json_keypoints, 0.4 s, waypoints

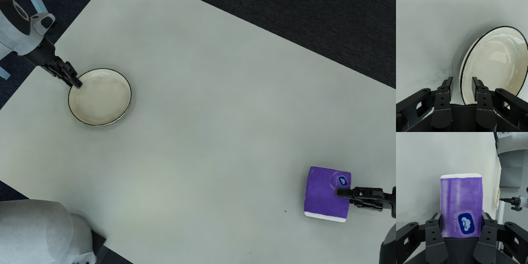R 448 -307 58, -26 85 -45, -13 43 89, 49. L 372 491 43, 0 -47 -88, 5 -88 47, 30. Camera 145 -58 924, 29 17 -94, 50 -87 0
{"right": {"points": [478.6, -409.9, 111.8, 452.2, -322.1, 27.2, 443.2, -292.6, 88.3]}, "left": {"points": [372.2, 547.5, 148.5, 372.9, 469.1, 54.3, 370.3, 513.0, 30.9]}}

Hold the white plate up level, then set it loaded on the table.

{"right": {"points": [478.6, -409.6, 111.8, 449.5, -313.4, 44.7, 445.7, -300.8, 70.6]}, "left": {"points": [371.1, 539.3, 132.6, 373.0, 475.6, 30.4, 372.4, 493.3, 21.3]}}
